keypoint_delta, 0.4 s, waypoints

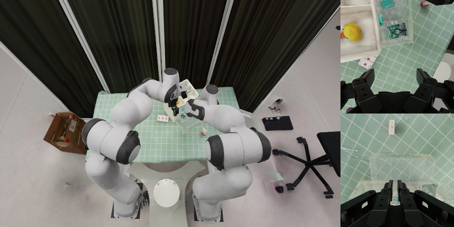R 194 1078 653, -9 98 15, -83 0 -56, 10. L 19 1006 629, 4 100 -9, 41 -10 -90, 72. Camera 1265, 0 86 51, 100 0 0

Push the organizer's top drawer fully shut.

R480507533486493526478493521 L463536510539497518473501467
